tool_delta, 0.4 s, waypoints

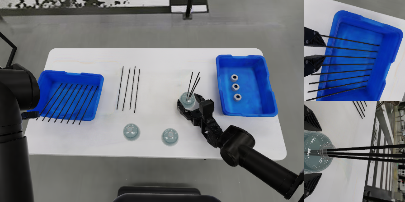R 140 834 370, -33 41 85, 93 0 36, 80. L -501 705 245, 21 89 40, 96 -26 7, 17. Camera 856, -3 92 39, 100 3 0

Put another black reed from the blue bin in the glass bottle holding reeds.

R500500500500500500480 L496463513502492512501
